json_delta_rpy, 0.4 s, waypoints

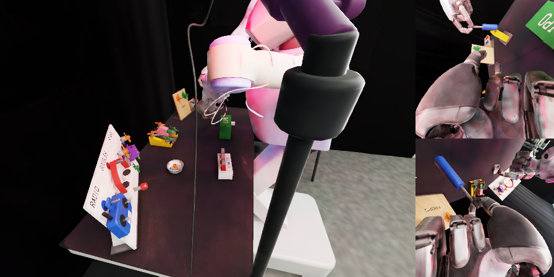R 415 -273 245, 9 61 -79, -86 45 25, 3, tips -44 -84 193, -43 -94 193, -28 -75 101, -8 -76 93, 11 -84 84. L 378 -89 210, -2 -96 -29, 24 27 -93, 34, tips -49 74 196, -47 116 195, -28 79 96, -7 80 91, 13 87 82. Camera 236 816 597, 12 -82 -55, -99 -15 0

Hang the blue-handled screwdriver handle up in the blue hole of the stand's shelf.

{"right": {"position": {"x": -6.0, "y": 84.8, "z": -31.5}, "rotation": {"roll": -6.1, "pitch": 23.8, "yaw": 8.7}, "grip": 0.00, "index": {"index_x": 0.1, "index_y": 0.2, "index_z": -0.1}, "middle": {"middle_x": 0.0, "middle_y": 0.1, "middle_z": 0.1}}, "left": {"position": {"x": -9.8, "y": -25.8, "z": -28.2}, "rotation": {"roll": 3.6, "pitch": -1.4, "yaw": -5.5}, "grip": 0.37, "thumb": {"thumb_x": 0.1, "thumb_y": 0.2, "thumb_z": 0.0}, "index": {"index_x": 0.1, "index_y": -0.3, "index_z": -0.1}}}
